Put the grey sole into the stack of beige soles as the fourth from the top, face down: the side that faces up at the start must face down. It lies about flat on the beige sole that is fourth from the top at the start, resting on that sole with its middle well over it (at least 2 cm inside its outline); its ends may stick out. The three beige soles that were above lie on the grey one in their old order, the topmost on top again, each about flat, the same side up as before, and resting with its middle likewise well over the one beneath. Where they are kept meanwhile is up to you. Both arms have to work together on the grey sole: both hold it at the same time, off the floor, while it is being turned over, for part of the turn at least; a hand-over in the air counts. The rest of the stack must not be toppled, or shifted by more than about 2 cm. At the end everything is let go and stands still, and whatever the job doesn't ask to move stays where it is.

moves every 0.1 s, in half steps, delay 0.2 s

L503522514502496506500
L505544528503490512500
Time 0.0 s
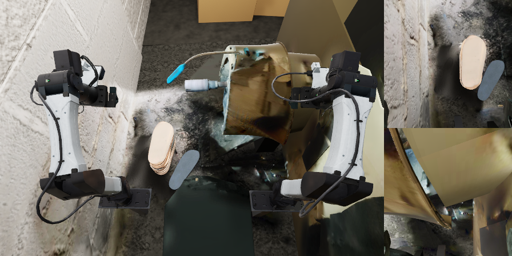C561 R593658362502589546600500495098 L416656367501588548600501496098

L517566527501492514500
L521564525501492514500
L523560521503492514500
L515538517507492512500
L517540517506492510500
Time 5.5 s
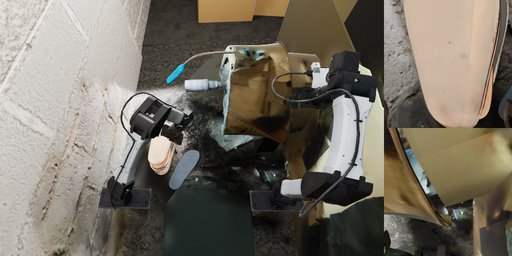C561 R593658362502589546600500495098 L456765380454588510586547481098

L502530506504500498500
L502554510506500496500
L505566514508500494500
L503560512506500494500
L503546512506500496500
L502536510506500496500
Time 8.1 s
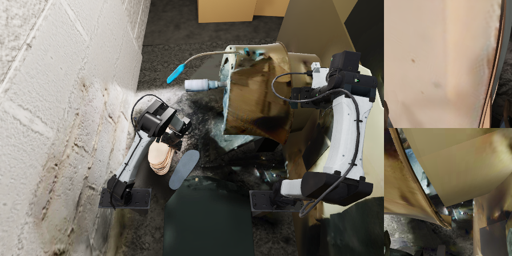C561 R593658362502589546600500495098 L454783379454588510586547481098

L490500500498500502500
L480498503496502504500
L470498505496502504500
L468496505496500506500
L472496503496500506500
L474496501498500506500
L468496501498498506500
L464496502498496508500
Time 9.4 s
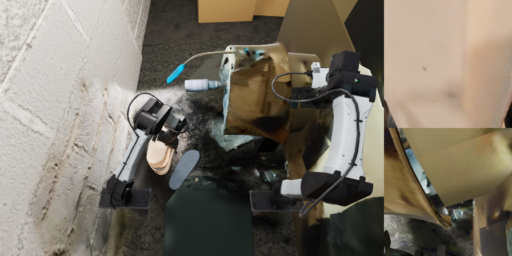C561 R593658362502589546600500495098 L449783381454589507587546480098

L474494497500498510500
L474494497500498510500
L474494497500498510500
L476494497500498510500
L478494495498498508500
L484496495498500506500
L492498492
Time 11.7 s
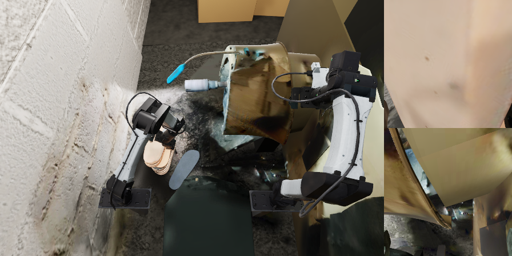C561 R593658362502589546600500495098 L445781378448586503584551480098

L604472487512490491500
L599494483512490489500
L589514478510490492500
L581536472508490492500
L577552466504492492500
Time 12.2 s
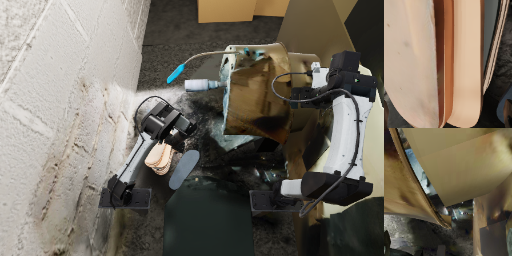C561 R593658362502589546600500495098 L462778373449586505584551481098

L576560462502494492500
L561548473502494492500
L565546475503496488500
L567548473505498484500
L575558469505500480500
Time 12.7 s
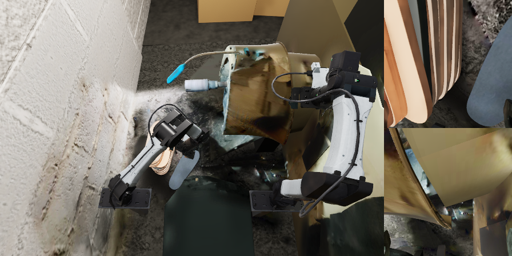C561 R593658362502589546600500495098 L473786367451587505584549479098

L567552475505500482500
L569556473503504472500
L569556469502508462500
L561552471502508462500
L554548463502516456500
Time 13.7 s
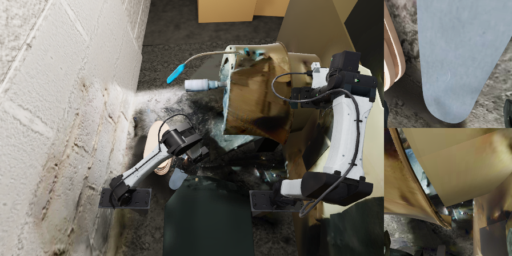C561 R593658362502589546600500495098 L476803344473596503589526462098

L566498499509526436500
L561494515510514451500
L557492525510506465500
L535490516505502476500
L520492509503500484500
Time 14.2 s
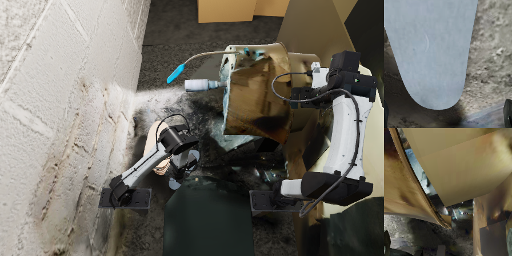C561 R593658362502589546600500495098 L475804336496600502586504449098

L514492505501500488500
L518492509503500488500
L523492513503498486500
L521494511503498488500
L519494511503498488500
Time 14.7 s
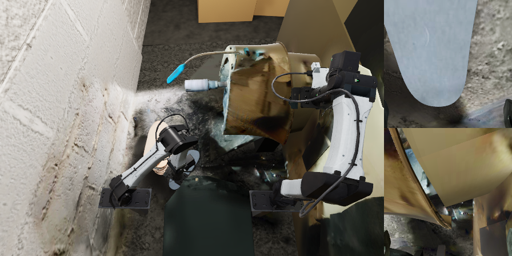C561 R593658362502589546600500495098 L471804333495600500586504449098

L519494511503498488500
L521494511503498488500
L525496515503498488500
L529496519503498486500
L531496519505498486500
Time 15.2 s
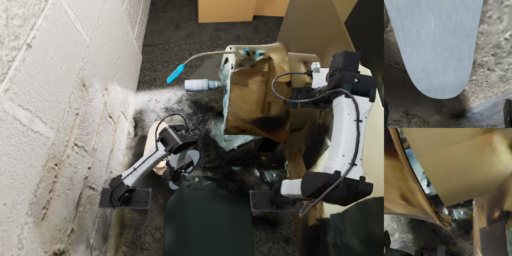C561 R593658362502589546600500495098 L469804332494600499586505449098

L531496519505498486500
L531496519505500486500
L529496515503500488500
L523496513504500492500
L516496509502500494500
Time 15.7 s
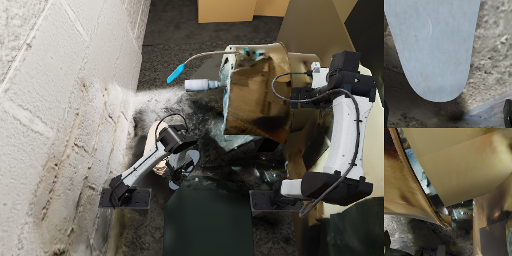C561 R593658362502589546600500495098 L471804333497600499586502450098

L510496508
L506496504
L502498504
hold
hold
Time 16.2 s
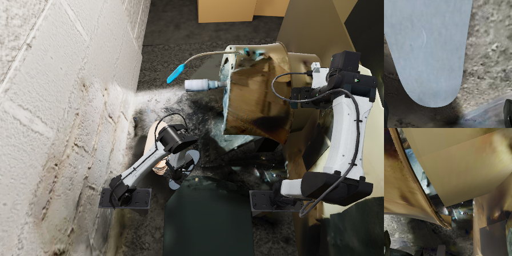C561 R593658362502589546600500495098 L473803334500600500586500450098

L496500498
L496500498
L496500498
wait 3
L498522502504498496500
L498544506508498492500
L482568495504498496500
L459586476498498504500
L452578468494498508500
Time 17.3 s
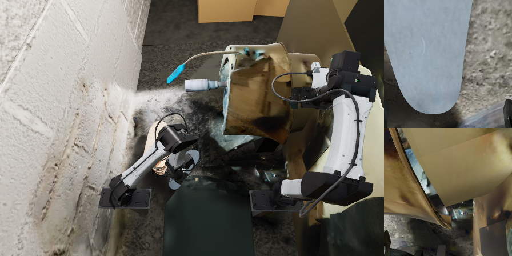C561 R593658362502589546600500495098 L473807335503600503587499450098

L463558474494498508500
L471542481492498508500
L490528502494496506500
L499520516494492506500
L503516522494490508500
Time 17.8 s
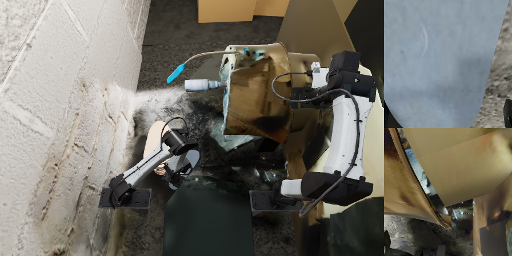C561 R593658362502589546600500495098 L470817334500600500588500452098

L503514522494488508500
L494512506492492508500
L492512502494492506500
L494510502496494506500
L498510504496494504500
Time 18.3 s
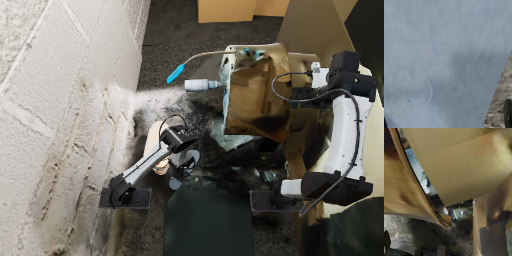C561 R593658362502589546600500495098 L474818341500600500590500455098

L502512508498494502500
L500512506498494502500
L496512500498494502500
L494512496498494502500
L496514498
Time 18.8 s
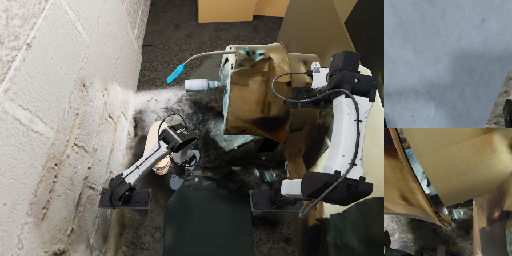C561 R593658362502589546600500495098 L476818345500600500590500457098

L500514502
L500514502
L496514496
L492516490
L489516488
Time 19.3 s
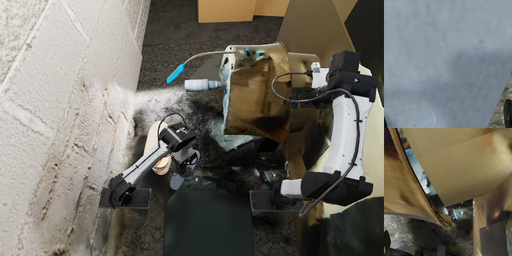C561 R593658362502589546600500495098 L478818347500600501591501458098

L491516488
L489514488
L489512488
L492506492
L498504496
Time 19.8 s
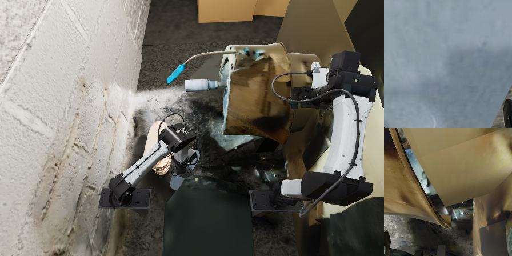C561 R593658362502589546600500495098 L477819346499600500591501459098

hold
hold
L500500500502500500462
L500500500502500500462
L502500500502500498474
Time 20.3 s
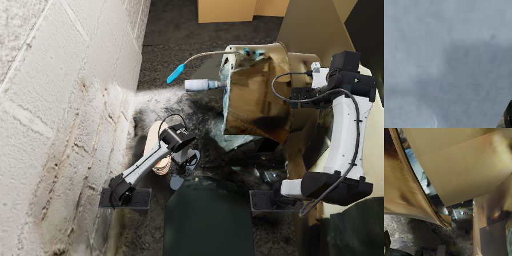C561 R593658362502589546600500495098 L476820345499600499591501459087

L500500500502500500474
L500498500502500500474
R482504495498504510500 L514472499500498492490
R463508490495510520500 L526444499499496486490
R451510486493514526500 L540422502499494480490
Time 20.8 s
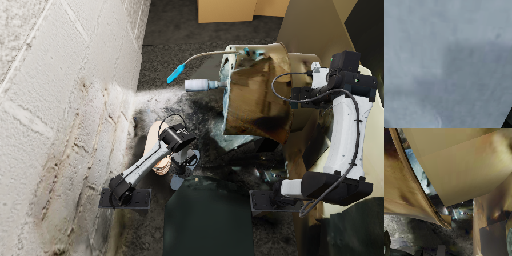C561 R593658362502589546600500495098 L476820345499600500591501459087

R427514481491510532500 L549412518499490474490
R413516476492508536500 L558412531503486468490
R401514475492506540500 L554414538502484464490
R419508476494506534500 L539430530503486470490
R419506478494506534500 L531434527501486472490
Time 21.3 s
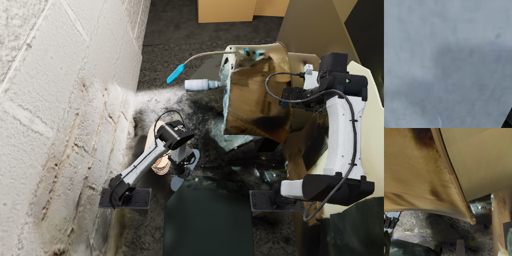C561 R581661361490590542598515491098 L479807343510599497593489465087

R415508480494506534500 L531434523499486470490
R403510480494506538500 L535426528498486466490
R421504486497506532500 L538432532503488470490
R421500490497506532500 L538432536505488470490
R417500490498506534500 L532430533503488468490
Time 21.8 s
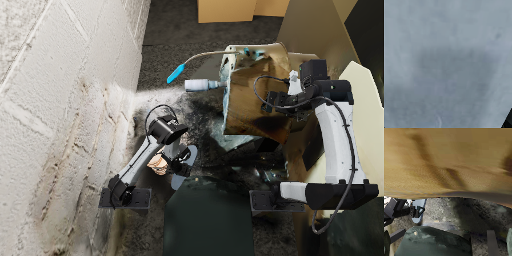C561 R565664357474589537594532489098 L478798343522597494594477476087

R405504488496504538500 L525424531500486466490
R423500490497506532500 L526434533503488470490
R422496492498506534500 L526434533503490470490
R416494494498506536500 L526432533503490468490
R405498488498504538500 L518426533500488466490
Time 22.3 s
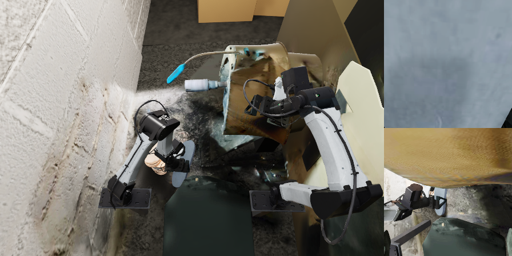C561 R550667354460585534587547486098 L479789344535593494592464485087

R422494494498504534500 L518434533503490470490
R422492494500504534500 L518434535503490468490
R418488494500504536500 L514434533502490466490
R403492488498502540500 L508428536502486464490
R422488492500502534500 L510436534505490470490
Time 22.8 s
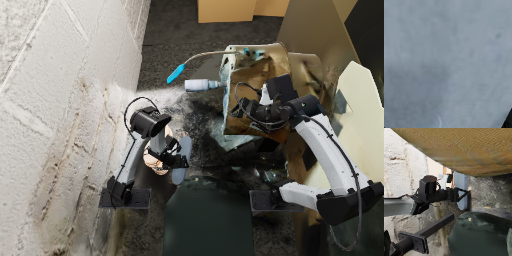C561 R535669351446578531578561484098 L477781346548588495588452495087

R422484496500502536500 L512432537505490468490
R418480494500502538500 L510430540504490466490
R405482486500498542500 L502424542502486464490
R425480489502500534500 L506434536505490470490
R426478493502500536500 L508432534505490468490
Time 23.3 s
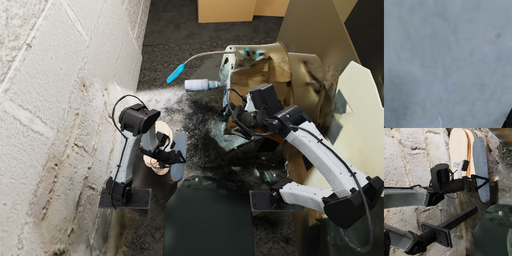C561 R519672347432568528566573482098 L474773350560580499580440508087

R420476494502498540500 L506428534504490466490
R409482488500496542500 L500422536502488464490
R403486490500494546500 L492414544504484460490
R400486499500494548500 L492410542504484458490
R412488504500496544500 L493416532502486462490
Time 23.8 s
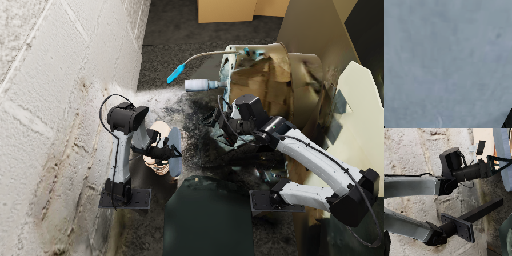C561 R505674343420556524552583480098 L471765355571570505569430518087

R412492508500494546500 L491412532502486460490
R412492512500494550500 L488404537502484458490
R424490512502494544500 L490412535504486462490
R429496517500494542500 L488414533504488464490
R431494523502494544500 L489416529502490464490
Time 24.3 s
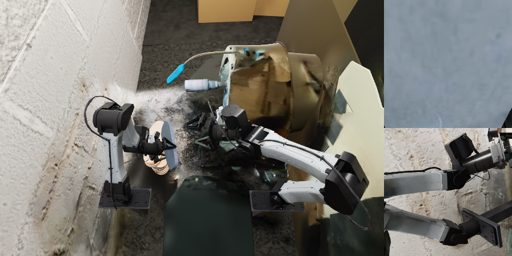C561 R490682344411541519536590476098 L466753360581556515550419531087

R427506529502492544500 L483412531504488464490
R443504519502492536500 L489424525505492470490
R449502520502492536500 L487422525507492470490
R453498522504494536500 L483418529507490468490
R449516530502494536500 L476410535508488466490
